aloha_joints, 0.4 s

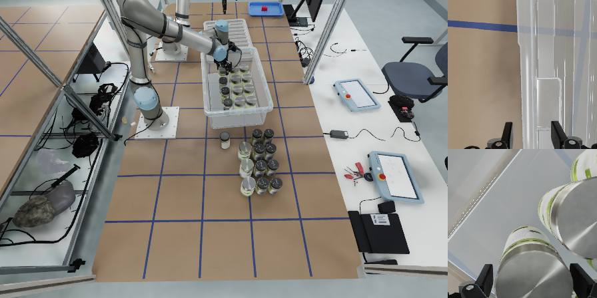R joints 118 -73 109 -127 -90 -17, 415 -1 94, 0 0 -100, 71 -70 0, 80. L joints -33 -113 -100 -58 90 51, 432 801 97, 0 -1 -100, 9 -100 1, 44. Camera 427 -1133 997, -1 50 -87, 100 -1 -2
[-0.572, -1.972, -1.740, -1.004, 1.563, 0.895, 0.50, 2.063, -1.278, 1.909, -2.215, -1.573, -0.297, 0.91]

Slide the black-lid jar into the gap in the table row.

[-0.572, -1.972, -1.740, -1.004, 1.563, 0.895, 0.50, 2.021, -1.419, 1.850, -2.020, -1.576, -0.425, 0.84]
